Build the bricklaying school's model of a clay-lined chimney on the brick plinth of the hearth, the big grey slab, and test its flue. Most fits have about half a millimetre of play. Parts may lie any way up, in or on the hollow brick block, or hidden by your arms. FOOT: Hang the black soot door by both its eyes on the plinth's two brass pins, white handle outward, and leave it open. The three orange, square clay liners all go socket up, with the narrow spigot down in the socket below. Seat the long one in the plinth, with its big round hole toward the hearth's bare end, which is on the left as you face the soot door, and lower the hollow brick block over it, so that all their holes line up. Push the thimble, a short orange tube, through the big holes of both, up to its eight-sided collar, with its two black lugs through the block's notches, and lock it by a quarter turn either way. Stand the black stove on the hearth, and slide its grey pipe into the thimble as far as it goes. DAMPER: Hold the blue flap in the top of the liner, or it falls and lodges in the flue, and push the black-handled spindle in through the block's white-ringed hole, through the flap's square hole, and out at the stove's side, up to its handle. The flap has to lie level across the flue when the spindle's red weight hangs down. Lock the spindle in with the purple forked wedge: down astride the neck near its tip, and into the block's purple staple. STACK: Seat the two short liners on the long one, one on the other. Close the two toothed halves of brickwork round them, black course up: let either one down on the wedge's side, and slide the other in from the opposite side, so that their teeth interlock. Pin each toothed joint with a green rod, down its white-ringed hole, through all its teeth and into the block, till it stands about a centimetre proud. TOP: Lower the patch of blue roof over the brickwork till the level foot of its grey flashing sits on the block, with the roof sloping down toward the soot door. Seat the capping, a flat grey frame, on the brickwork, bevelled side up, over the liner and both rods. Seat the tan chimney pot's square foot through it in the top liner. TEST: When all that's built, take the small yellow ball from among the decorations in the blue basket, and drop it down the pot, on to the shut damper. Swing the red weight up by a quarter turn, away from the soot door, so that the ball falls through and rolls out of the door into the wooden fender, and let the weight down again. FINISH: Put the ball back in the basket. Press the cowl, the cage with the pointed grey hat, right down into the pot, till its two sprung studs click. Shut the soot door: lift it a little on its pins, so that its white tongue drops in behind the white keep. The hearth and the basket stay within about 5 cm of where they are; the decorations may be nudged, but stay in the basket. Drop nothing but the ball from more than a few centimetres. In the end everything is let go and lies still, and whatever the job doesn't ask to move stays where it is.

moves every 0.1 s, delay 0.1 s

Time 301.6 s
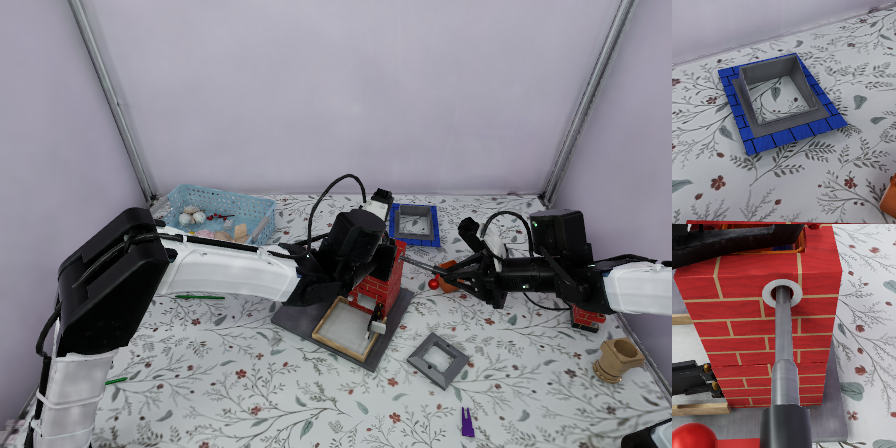C540 R550635369422546542549502587018 L524628387545534583588501452035

hold
hold
R500499501
R499499502
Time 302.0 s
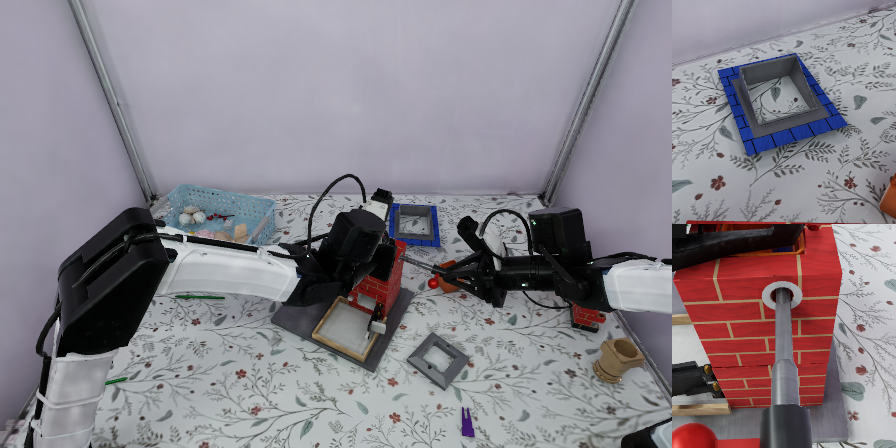C540 R550634369422547542549503587018 L524628387545534583588501452035

R497499503
R495499504
R493499504
R493500504
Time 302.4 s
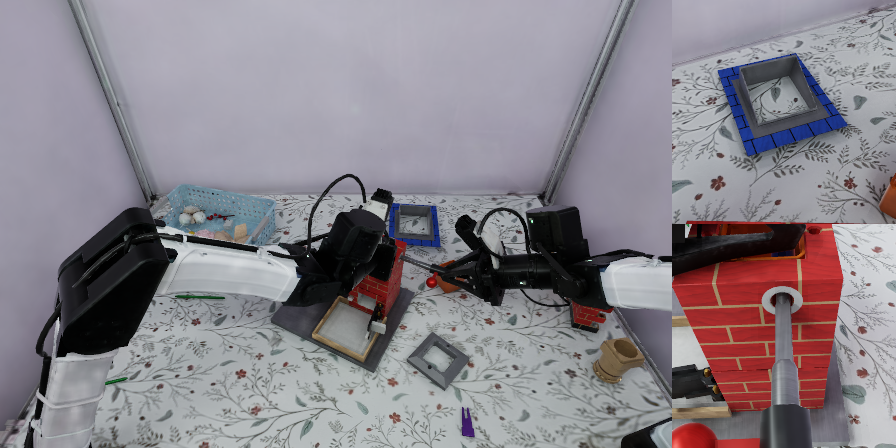C540 R549634370422547541548503588018 L524628387545534583588501452035

R494500503
R495500502
R496500501
R497500501
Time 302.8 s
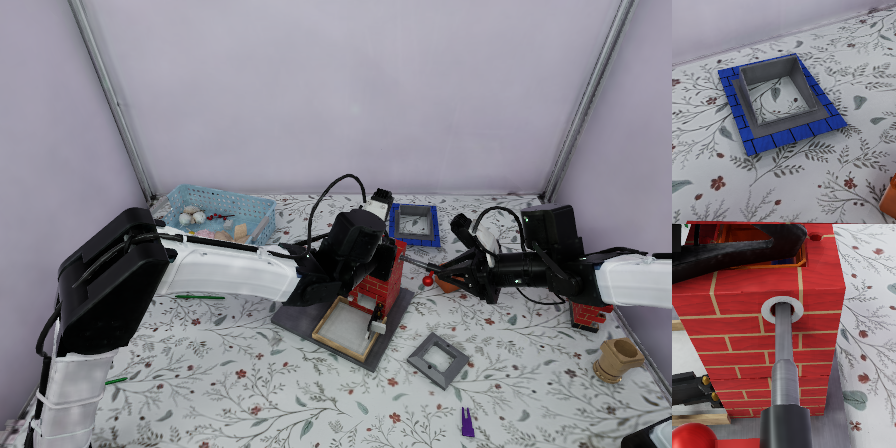C540 R548634370422547541548503587018 L524628387545534583588501452035

R498500501
R498500501
hold
hold
hold
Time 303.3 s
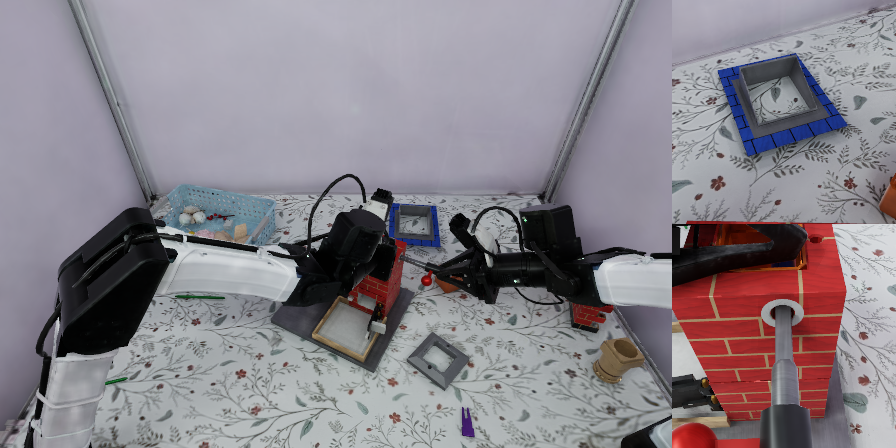C540 R547634371422547542549503587018 L524628387545534583588501452035

hold
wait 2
R499500501
R499499502
R496499503
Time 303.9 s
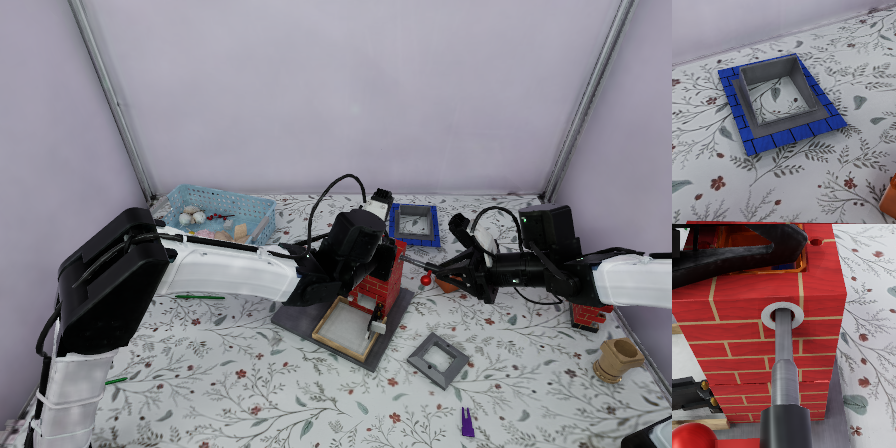C540 R547634371422547542549503587018 L524628387545534583588501452035

R494499504
R492498505
R491498506
R492498505
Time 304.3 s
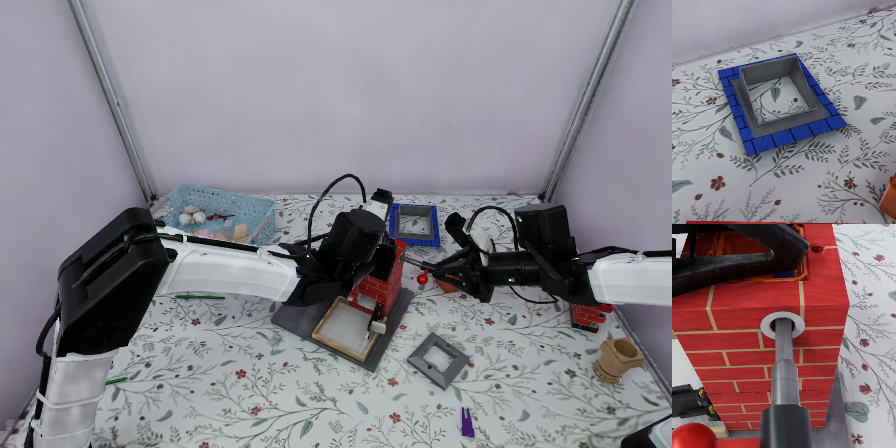C540 R545634372422547542548502587018 L524628387545534583588501452035

R492498505
R494498504
R494499504
R493499503
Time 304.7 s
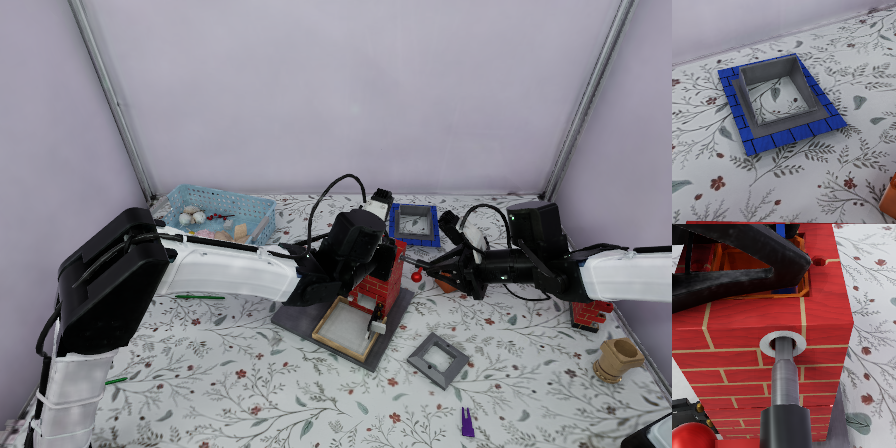C540 R543634373422547542549502587018 L524628387545534583588501452035

R493499503
R494499502
R496499501
R497499500
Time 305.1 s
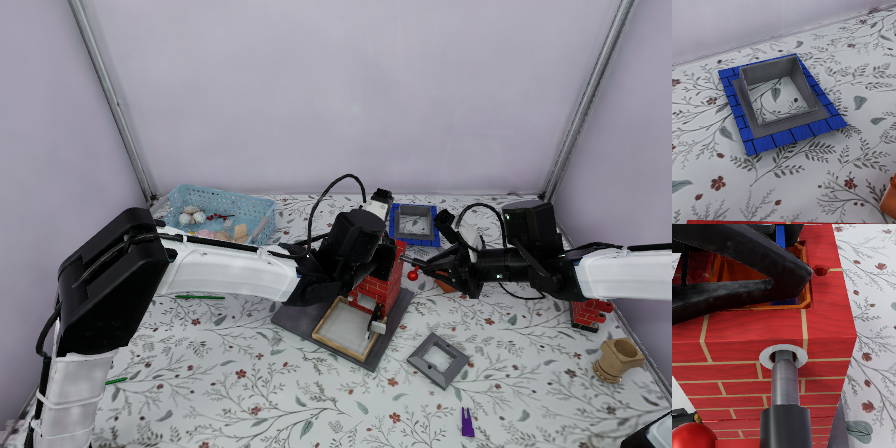C540 R541634374422547542549502587018 L524628387545534583588501452035

R498499500
R498499500
hold
hold
hold
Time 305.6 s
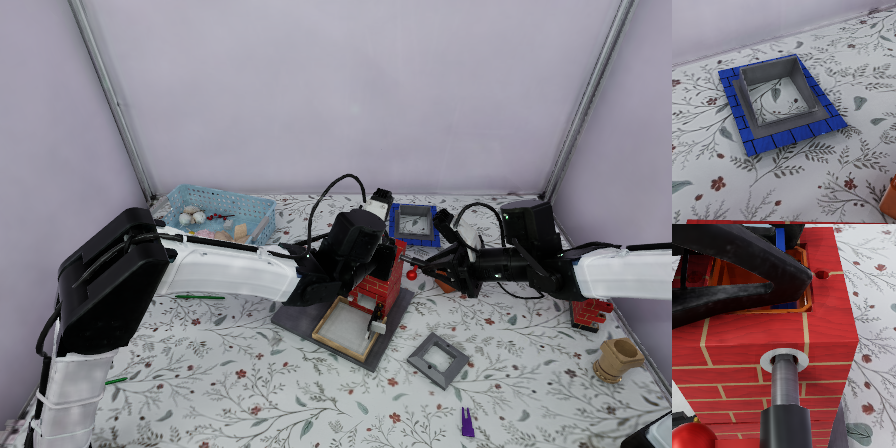C540 R541634374422547542549502587018 L524628388545534583588501452035

hold
hold
L499501500500500500515
L500501500500500500515
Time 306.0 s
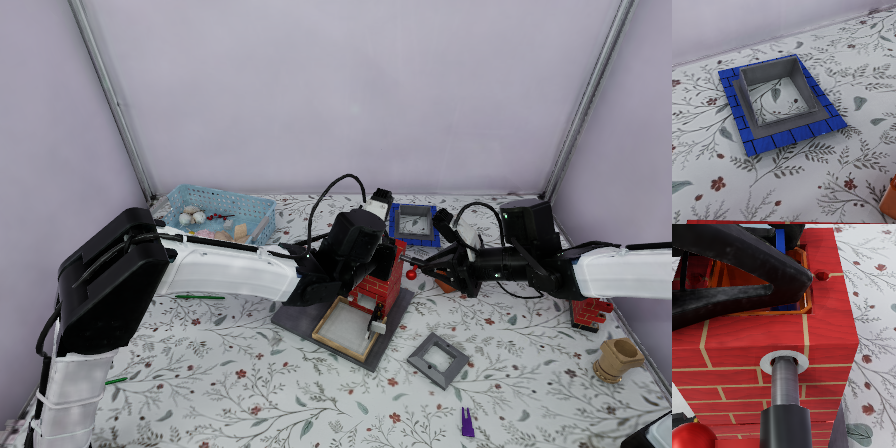C540 R541634374422547542549502587018 L524628388545534583588501452036

L499501500500500500512
R502500501 L499502499
R502500501 L497503497
R502500501 L495502494499499502500
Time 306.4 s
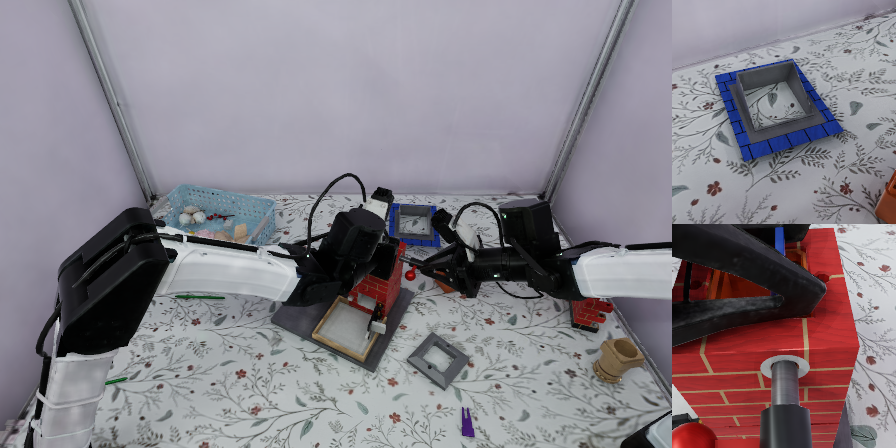C540 R540634374422547542548502588018 L525627388546532583588500452049

L492498488
L488495483
L486489477499500500500
L487484473499501498500
L485483477498503494500
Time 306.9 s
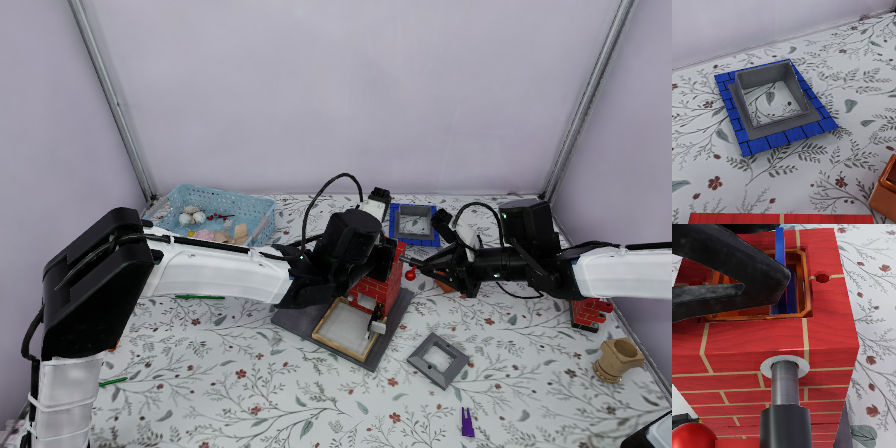C540 R540634374422547542548502588018 L523624384547532582587499450049

L484484483497504491500
L481487491496506488500
L480487496495507486500
L476486501495508483500
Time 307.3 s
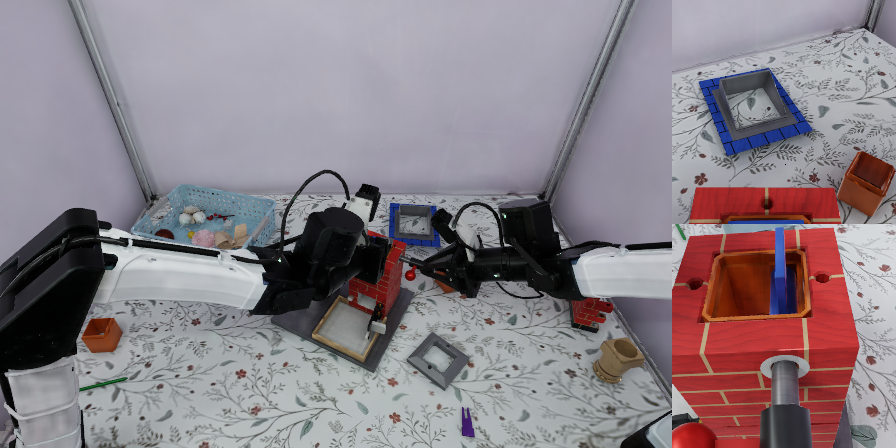C540 R540634374422547542548502588018 L519618378554529579584492446049

L476484501496509481500
L476483500497510479500
L477482499498511477500
L475488499498512477500
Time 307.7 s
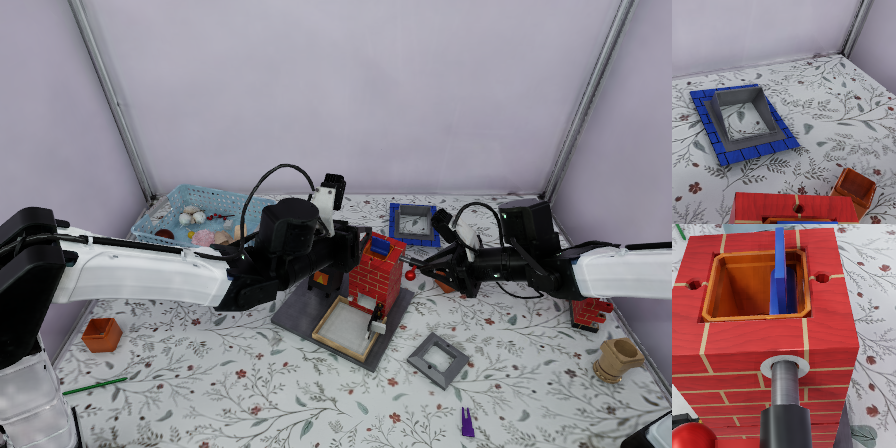C540 R540634374422547542548502588018 L510614380562522575578476442049

L473493499499512477500
L473505499499510479500
L475513499500510481500
L479520498500509483500
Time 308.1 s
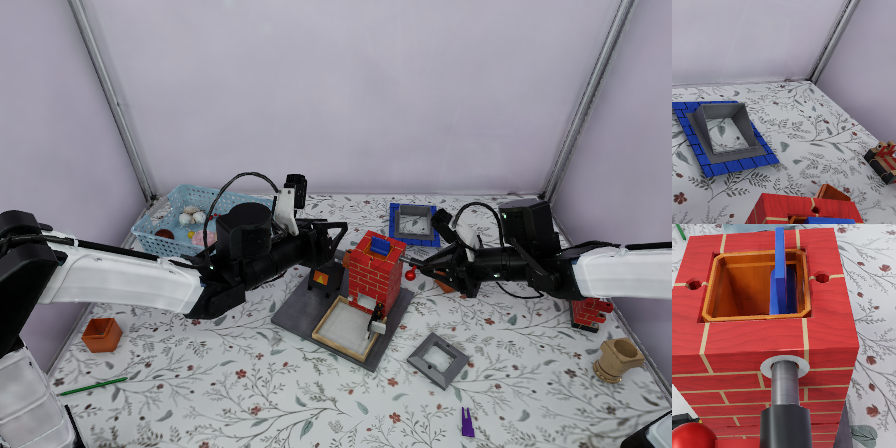C540 R540634374422547542548502588018 L500614381570510570568461438049

L482527499500508485500
L485539499498507489500
L487543498497506492500
L491530497497505494500
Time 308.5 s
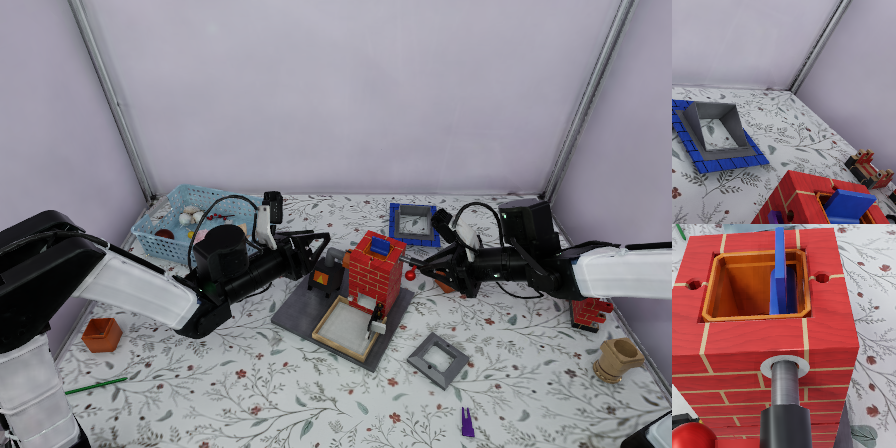C540 R540634374422547542548502588018 L494622382574501567559453435049

L493525497497503496500
L494522498497503497500
L493529498496502499500
L492533499494501501500
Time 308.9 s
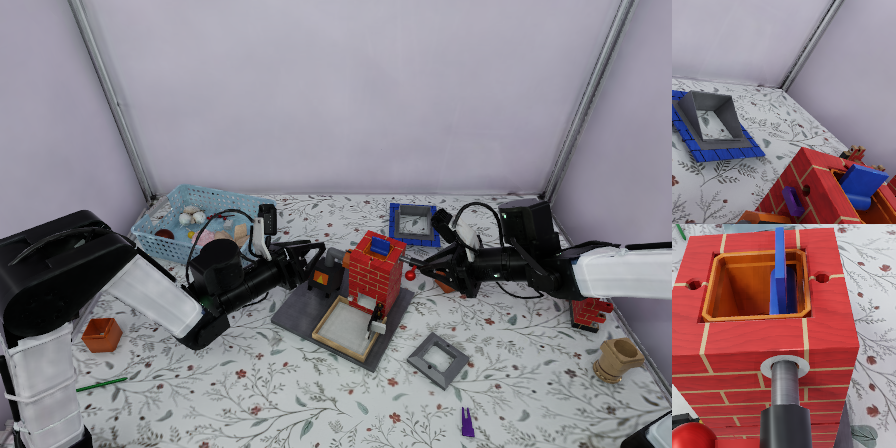C540 R540634374422547542548502588018 L492627382576498565555450433049

L493532498494500503500
L494526498495500502500
L494525499495500503500
L494528499494500503500
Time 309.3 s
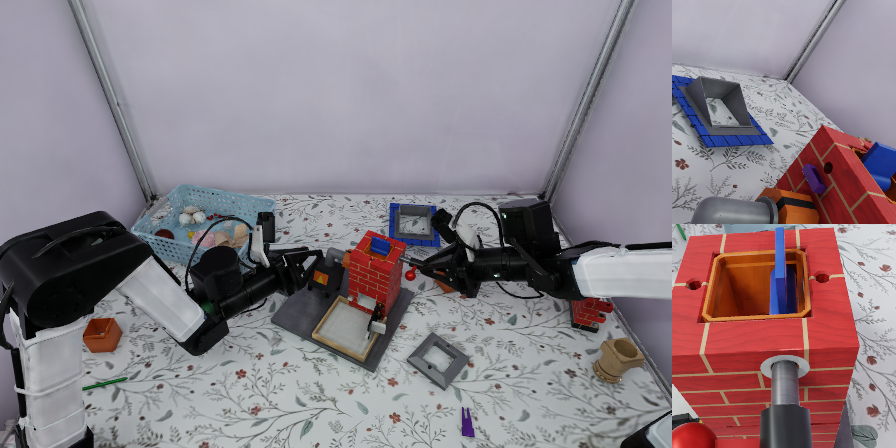C540 R540634374422547542548502588018 L491632383576499565555449434049

L494525498494500503500
L495522498494500503500
L496520497495500503500
R499500500499500501490 L496519498495500503500
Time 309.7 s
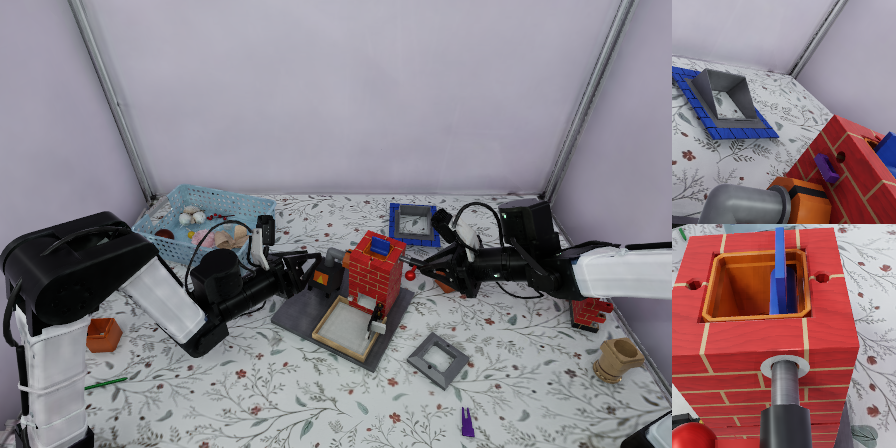C540 R540634374422547542548502588018 L490634383576500565556448435049

R499500501 L496519498495500503500
R497500502 L496519498495500503500
R495500504 L496517498496500502500
R494500504 L497513499497500502500
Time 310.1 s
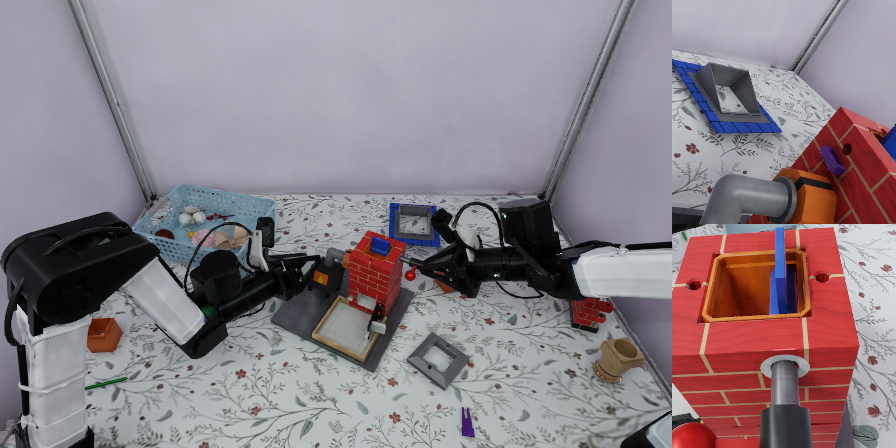C540 R540634374422547541548503588018 L490636382576503565556448436049

R496500505 L499506499
R497500505
R498500505
R498500505
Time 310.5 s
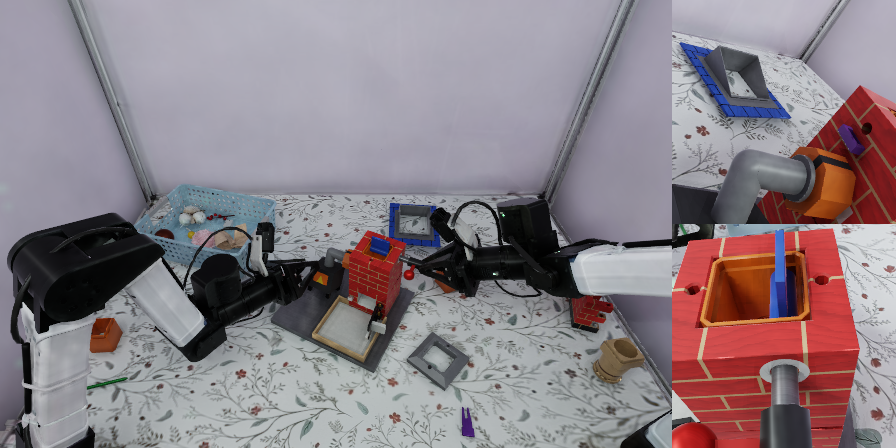C540 R540634374421547540547504588018 L489639382576505565557447437049

R498500505
R498500505
R499500504
R499500503
R500499503
R500499503
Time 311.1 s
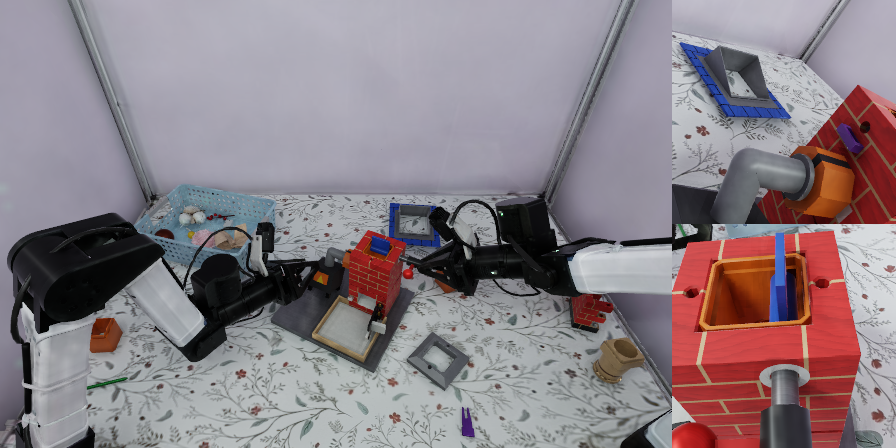C540 R539634375421547540548505588018 L489639382576505565557447437049

R500499503
R500499502
R500499502
hold
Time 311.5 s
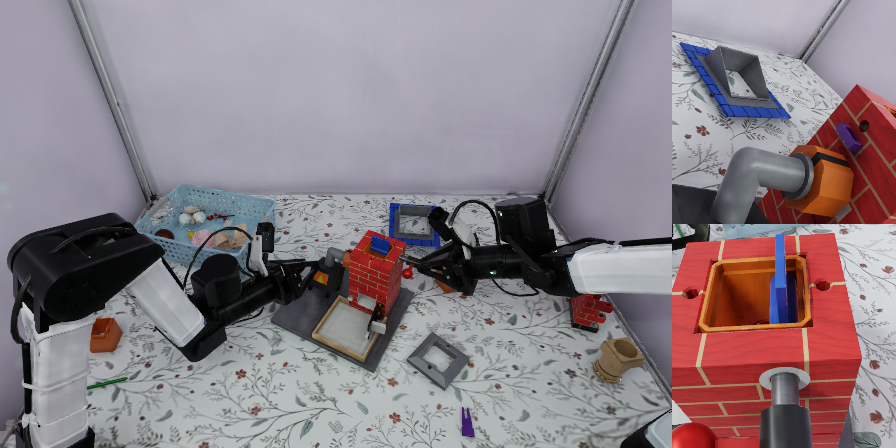C540 R539634375422547541548504588018 L489639382576505565557447437049

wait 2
R500499502
R499499503
R497499503
R496498504
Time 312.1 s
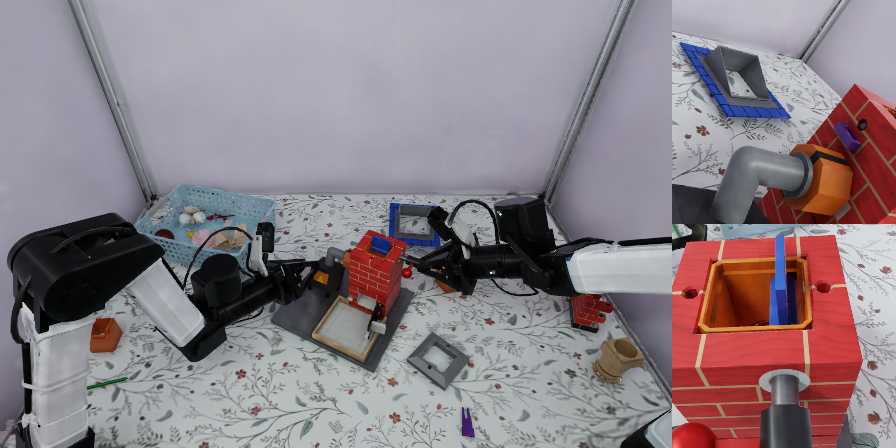C540 R539634375422547541548504587018 L489639382576505565557447437049

R495498504
R494498504
R493498504
R493498503
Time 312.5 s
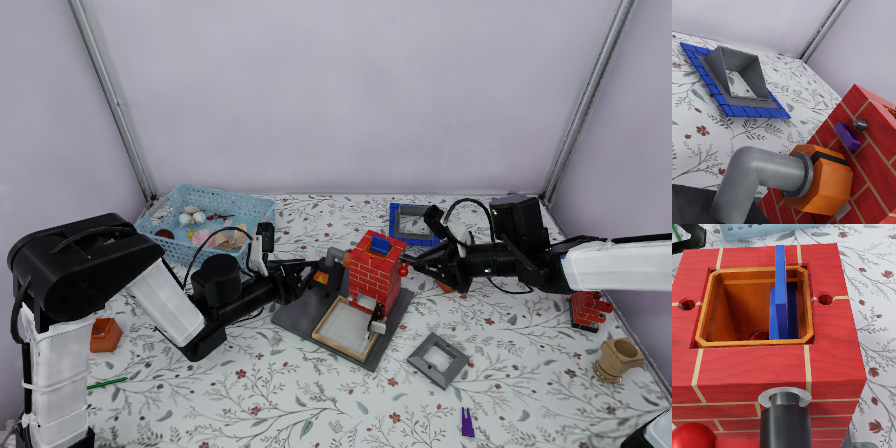C540 R537634376422547541548504588018 L489639382576505565557447437049

R495498502
R496498501501499500490
R497498501
R497499501
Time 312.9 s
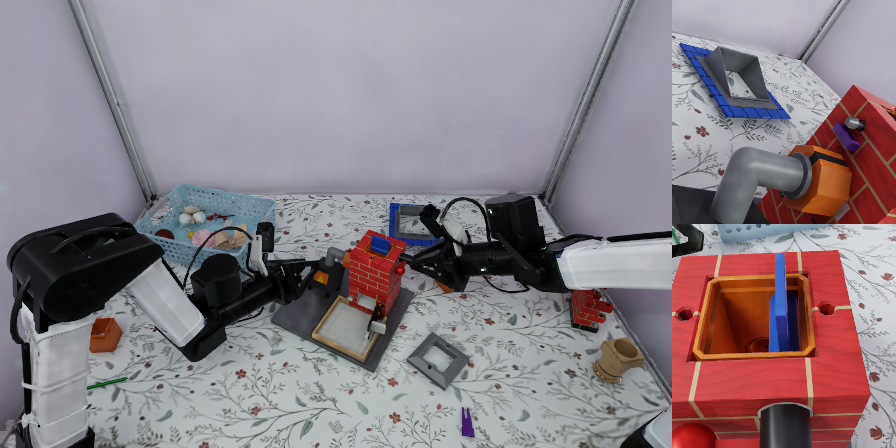C540 R536634377422547542549504587018 L489639382576505565557447437049

R497499501
R498499500
R498498500
R498499500
R498499500
R498499500
R498499500
R498498500
R498498500
R498499500
R498499500
R499498503505500498490
R501498506509501496490
R501497507514501493490
R501496506518501492490
R501496506521502490490
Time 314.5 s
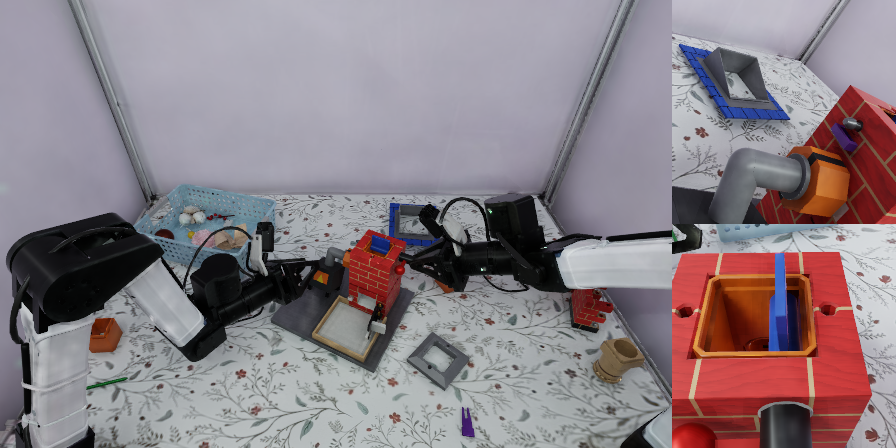C540 R536634377423547542548500588018 L489638382576505565557447437049

R502495506523502489490
R502495505524502489490
R502495505524502490490
R502495504524503490490
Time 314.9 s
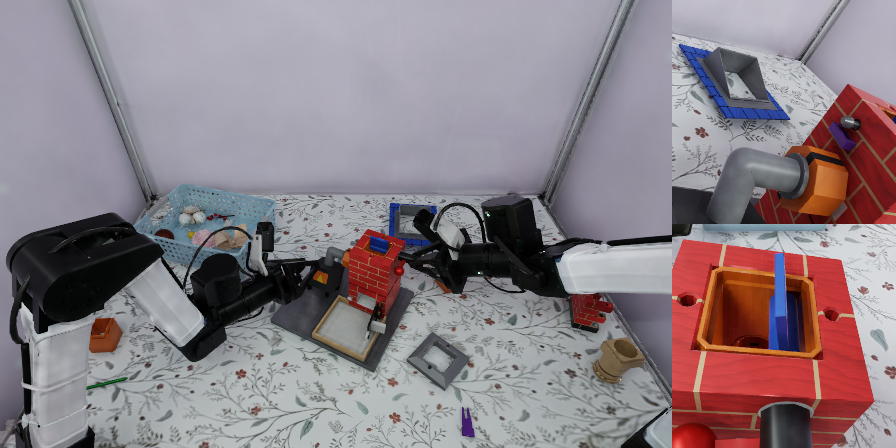C540 R536634378427548549547483587018 L489638382576505565557447437049

R502494504524503490490
R502494504524502490490
R502493504524502491490
R502493504524502491490
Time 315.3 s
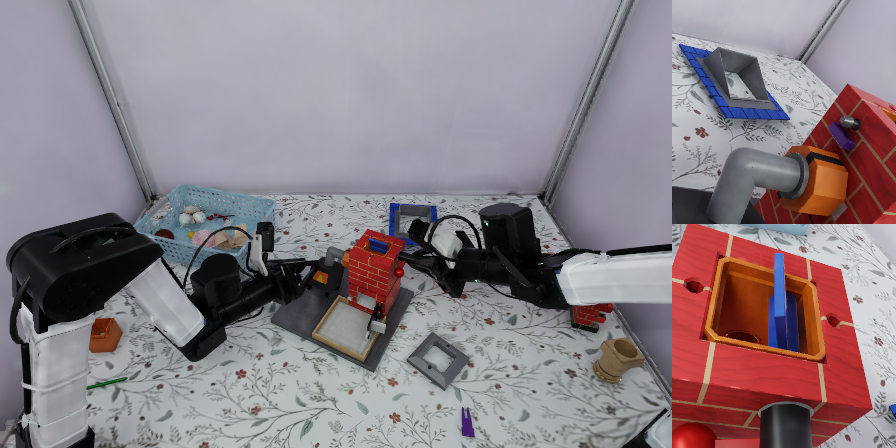C540 R536634378432545557544463582018 L489638382576505565557447437049

R502492504524502492490
R502492504523502492490
R502491503523503492490
R501490503523503492490
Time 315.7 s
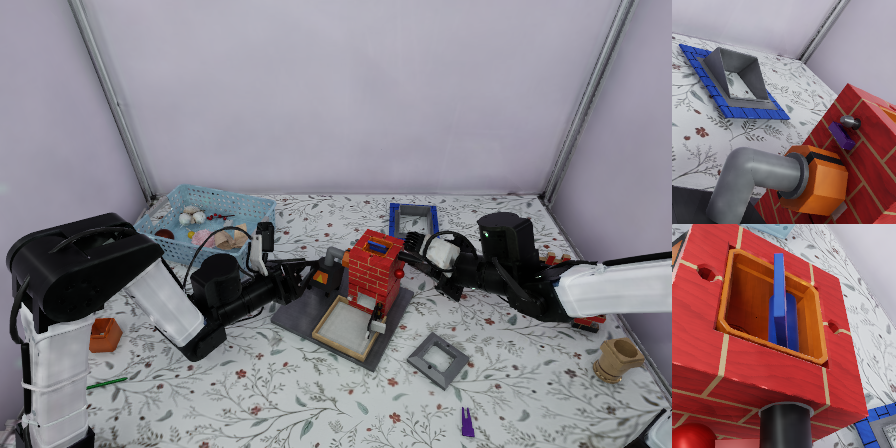C540 R536634378435541564539446574018 L489638382576505565557447437049

R502490503523502492490
R502490503522502493490
R502490503522502493490
R501489502522502494490
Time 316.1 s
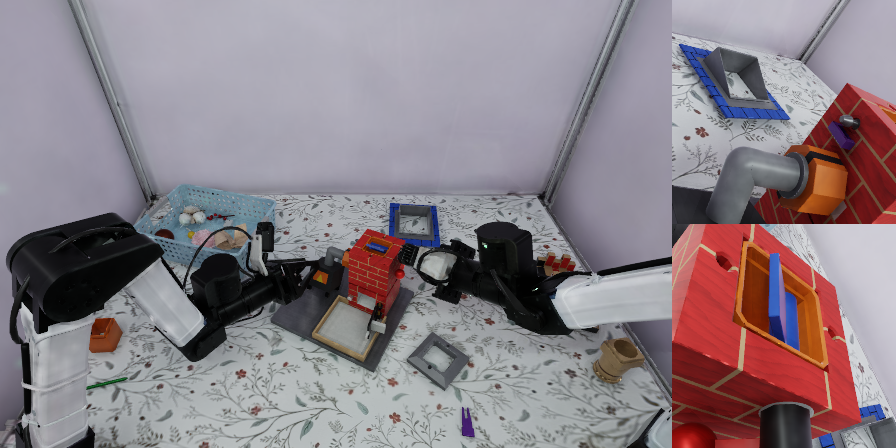C540 R536634378439536571533430564018 L489638382576505565557447437049

R501489501523502494490
R501488501522502494490
R501488501522501494490
R501487501522501494490
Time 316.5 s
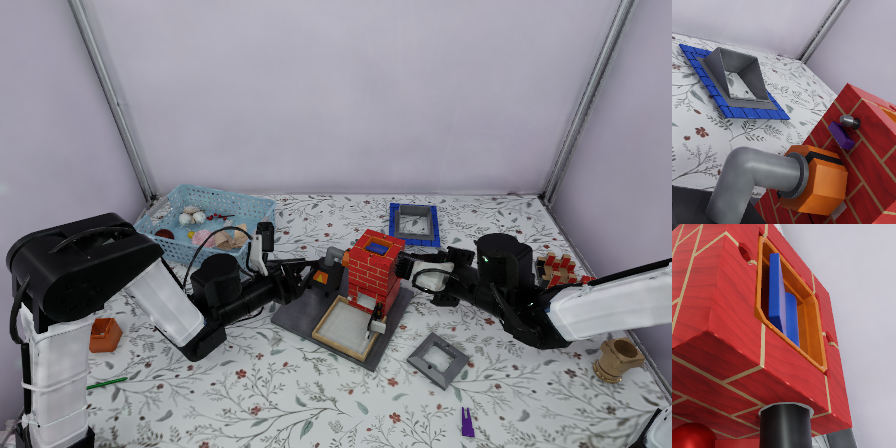C540 R536635378442529576526418551018 L489638382576505565557447437049

R501487500522501495490
R501487499522501495490
R501486499522501495490
R501489499518501495490
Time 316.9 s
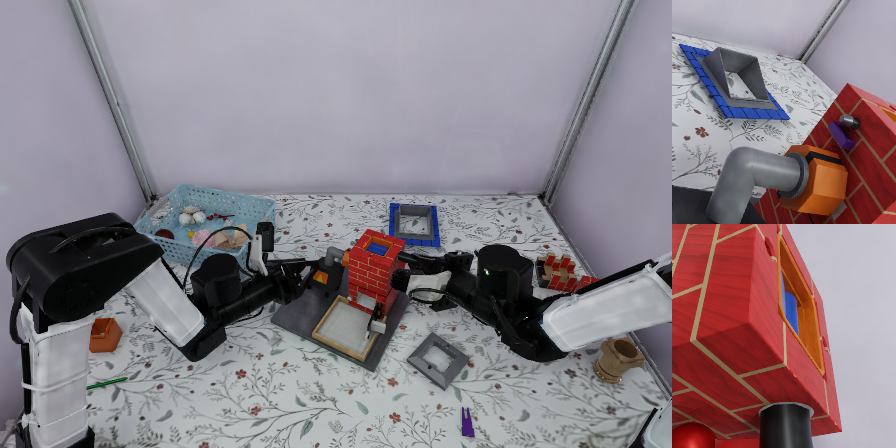C540 R536635379444521580518408536018 L489638382576505565557447437049

R500492498515501496490
R500494498512501498490
R500497497508501499490
R500499497505500500490
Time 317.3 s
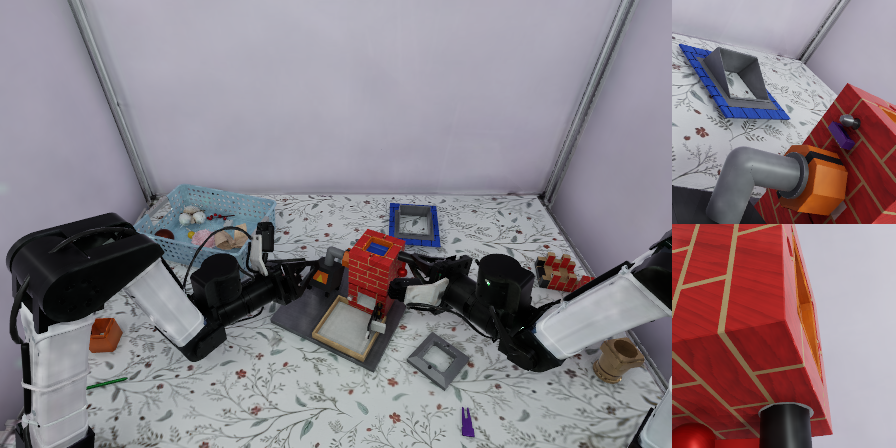C540 R536635379446514583511404524018 L489638382576505565557447437049

R500501497
R500501497
R500501497
R500501497
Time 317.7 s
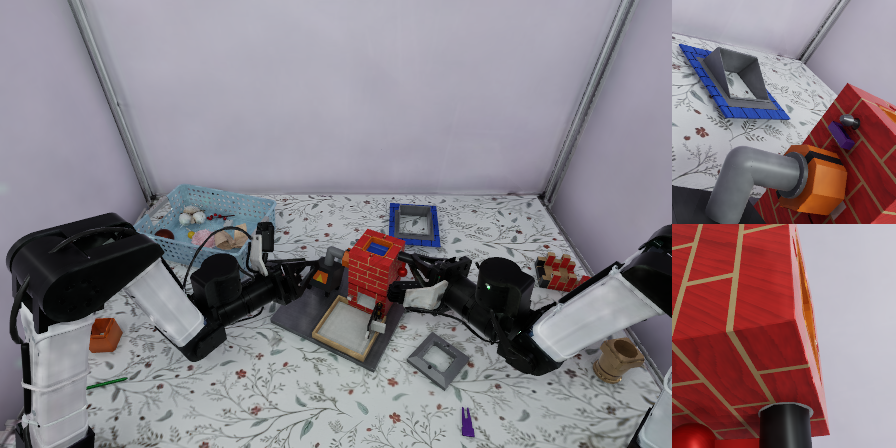C540 R536635379446512583510403521018 L489638382576505565557447437049

R500501497
R500501497
R500501497
R500501497
R500501497
R500501497
R500501497
R500501497
R500501497
R500501497
R501501497
R501500497
R502501497
R503502497
R503502497
R504503497499500501490
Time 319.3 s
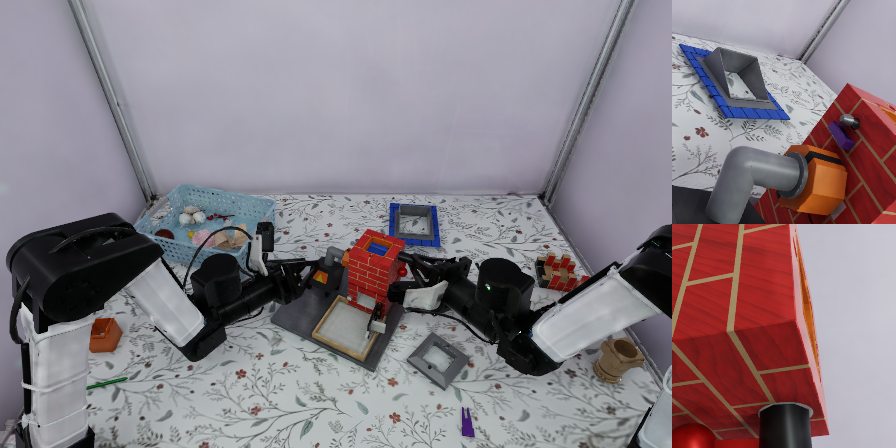C540 R536635379446512583510403520018 L489638382576505565557447437049

R504503497
R504502497
R504502497
R504503497
R504503497
R504503497
R504503497
R504503497
R504503497
R504503497
R504503497
R504502497
R503502498
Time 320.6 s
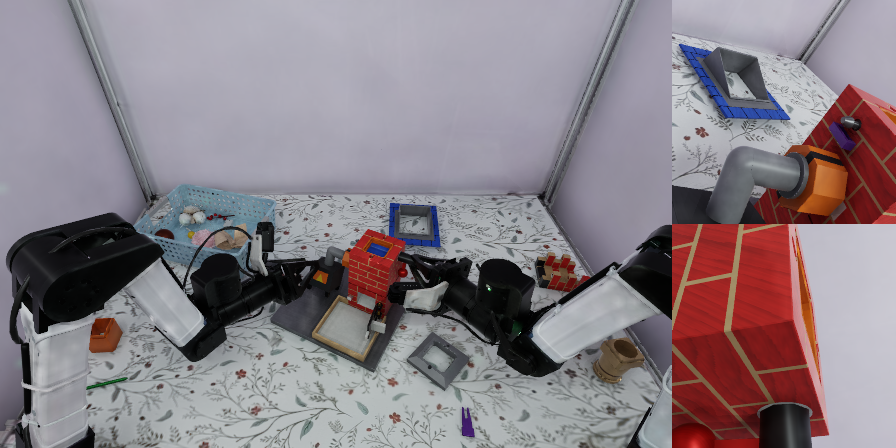C540 R536635378446512583511403521018 L489638382576505565557447437049

R503501499
R502501500
R502501500
hold
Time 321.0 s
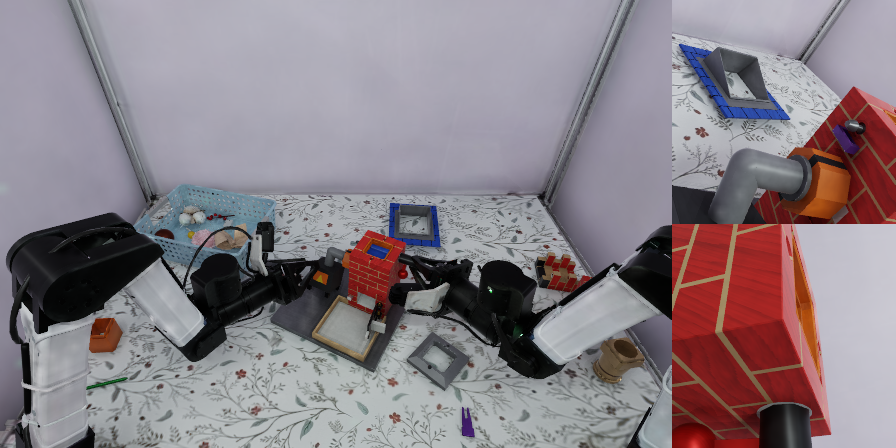C540 R536635378445512583511403521018 L489638382576505565557447437049

hold
R501501500500501499518
R501501500500501499518
R501501500500501499516
hold
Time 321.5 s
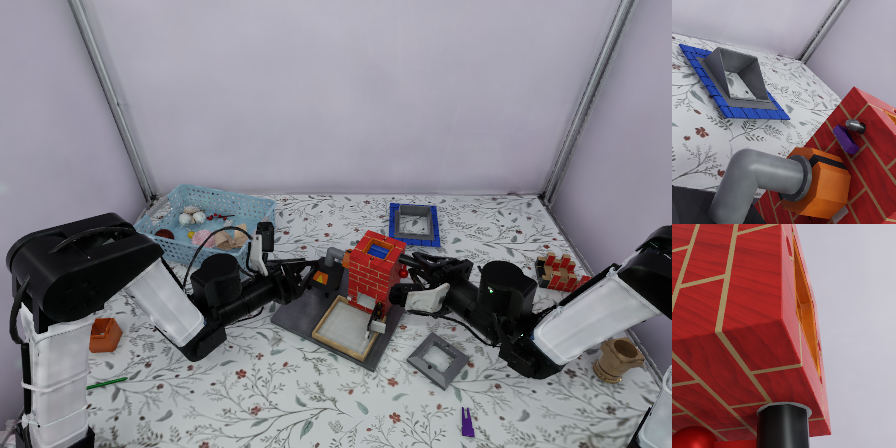C540 R536635378445512583511403521034 L489638382576505565557447437049

R503500498
R505500495
R510502488499501498500
R513504482498501497500
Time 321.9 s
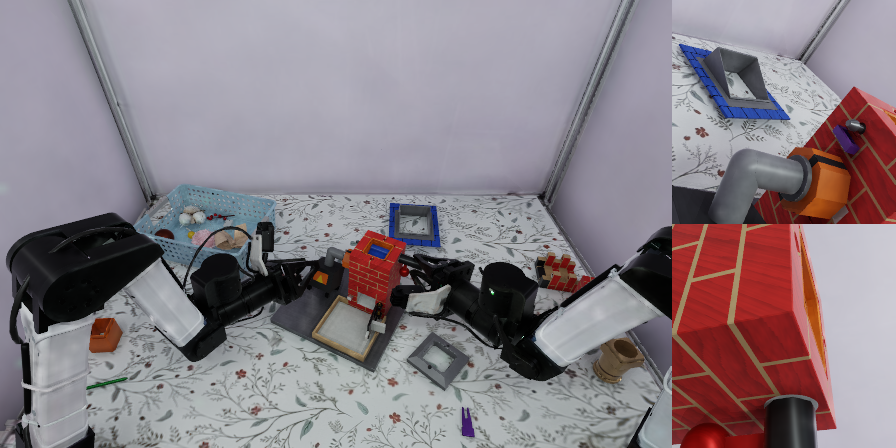C540 R537636377445512583511403522035 L489638382576505565557447437049

R515507478495500494500
R515511475493500491500
R512510478491499487500
R510510480490499484500
